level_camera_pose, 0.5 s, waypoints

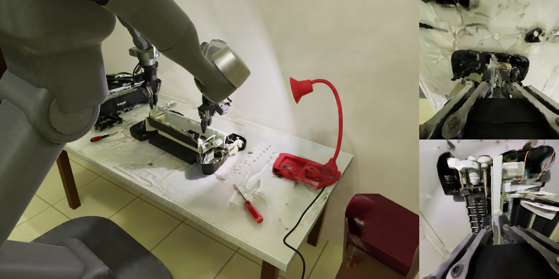R -15 629 1097, -13 99 6, -58 -3 -81, 16. L -237 622 1283, 0 100 1, 58 -1 81, 16. Camera 716, 0 52 85, 100 0 0
R496657524487599506442497419016 L441655571500600501558499581016

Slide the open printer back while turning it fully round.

R507655538489599508443501418014 L448656580500600499557501582015
